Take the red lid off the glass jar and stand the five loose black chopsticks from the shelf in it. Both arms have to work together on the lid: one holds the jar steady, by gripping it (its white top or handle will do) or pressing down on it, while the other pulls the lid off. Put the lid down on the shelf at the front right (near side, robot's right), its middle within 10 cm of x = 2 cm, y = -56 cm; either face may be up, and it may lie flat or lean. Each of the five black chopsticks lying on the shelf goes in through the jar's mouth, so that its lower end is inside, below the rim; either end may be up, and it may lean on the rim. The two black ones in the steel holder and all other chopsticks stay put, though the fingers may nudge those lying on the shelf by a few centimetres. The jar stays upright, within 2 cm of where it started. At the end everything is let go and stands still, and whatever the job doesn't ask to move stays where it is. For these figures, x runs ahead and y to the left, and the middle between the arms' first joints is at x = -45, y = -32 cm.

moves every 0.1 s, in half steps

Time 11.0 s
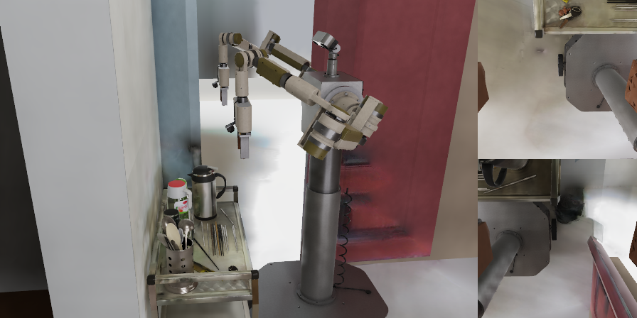C520 R481613773501600499489501599084 L506615592502600502490499599084

R488510476500500504500 L480506524498500510500
R476520452500498508500 L460512546498500518500
R465530418500496512500 L437520575496500528500
R455542394500496514500 L419526597494498536500
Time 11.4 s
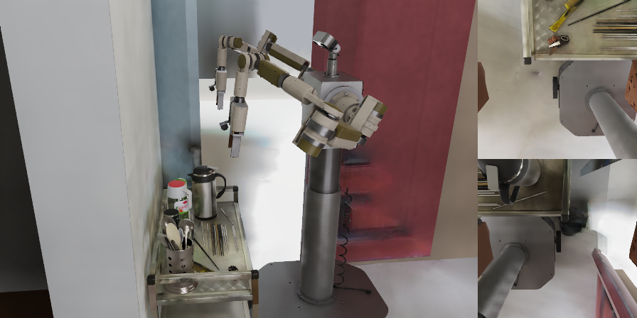C520 R475617760493600498488501599084 L495618604485599500489498599084

R453548384498494516500 L415530605494500540500
R451550382498494516500 L413530605494502540500
R451550382500496516500 L425526593494502534500
R453550380500496516500 L437522581494500528500
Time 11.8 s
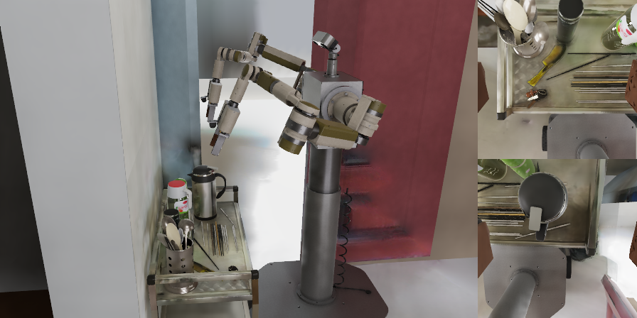C520 R464626735480598496486501599084 L477623624458591496489499599084

R453550380500494516500 L455518560496500520500
R451550380500494516500 L470514546498502514500
R453548380500494516500 L484506522500500508500
R455548382498496516500 L496502506
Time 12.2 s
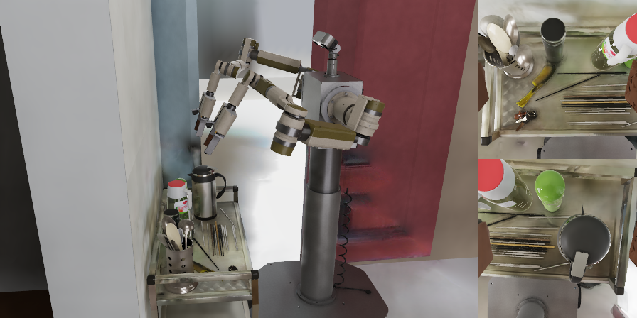C520 R454634713469595494483501598084 L472625632450587495490500600084

R463544398498496514500
R471540414500496510500
R479528438500498508500
R486522454
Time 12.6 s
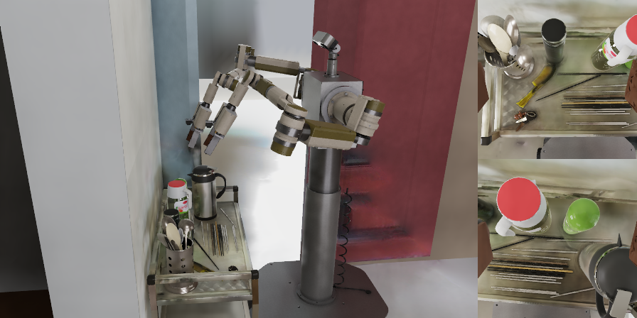C520 R446641694460591492481501598084 L472625632450587495490499599084

R494512476
R500506492
hold
hold
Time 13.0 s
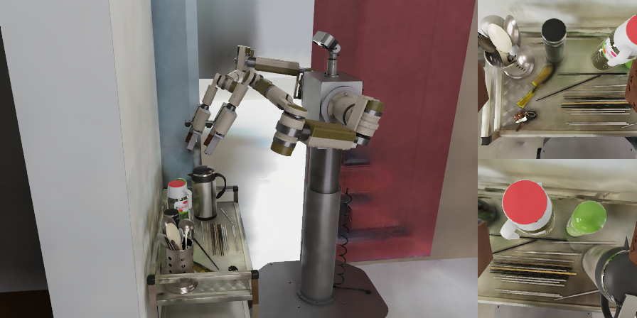C520 R446642692460591492481501598084 L472625631450587495490499599084

R488524486502496496500 L484524506504496506462
R476546472504494492500 L470546514508492512462
R466574452504492486500 L456578524518486520482
R457592438504490480500 L442600529528482528495
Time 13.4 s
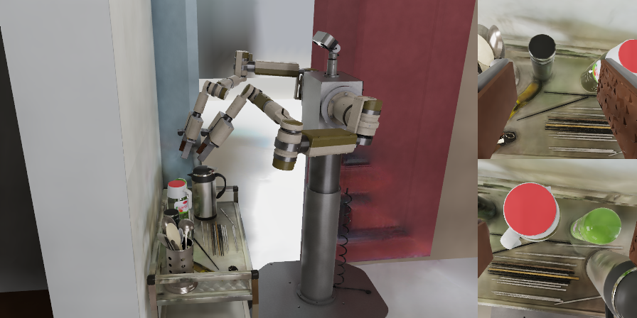C520 R439653685467594492476500597084 L463636635439579499482487597048

R461596440504492482500 L450606532532486530500
R468594446504494486500 L458600528532488530500
R482582464502496490500 L472592526532492530500
R494570480 L486588526530494528500
